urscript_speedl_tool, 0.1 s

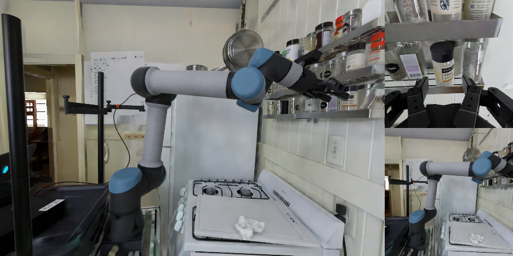R 468 -89 528, 93 37 4, 4 0 -100, 53. Camera 461, 0 7 100, 100 -4 0

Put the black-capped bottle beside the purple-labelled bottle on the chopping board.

speedl(in_tool([0.016, -0.001, 0.046, 0.00, 0.00, 0.00]), a=5)
rq_move(97)
